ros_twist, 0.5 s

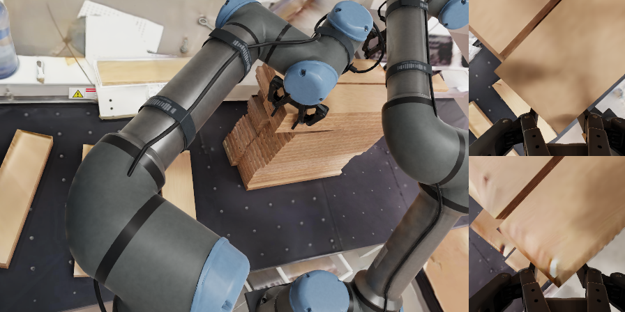R 547 -638 370, -9 9 -99, 70 71 0, 51. L 379 -282 367, 9 -9 -99, -70 -72 1, 51. Camera -100 216 1007, 47 -41 -78, -27 -91 32

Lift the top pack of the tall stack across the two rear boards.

right_twist: {linear: {x: 0.000, y: 0.008, z: 0.003}, angular: {x: 0.00, y: 0.00, z: 0.00}}
right_gripper: {position: 0.050}
left_twist: {linear: {x: -0.002, y: 0.009, z: 0.002}, angular: {x: 0.00, y: 0.00, z: 0.00}}
left_gripper: {position: 0.050}
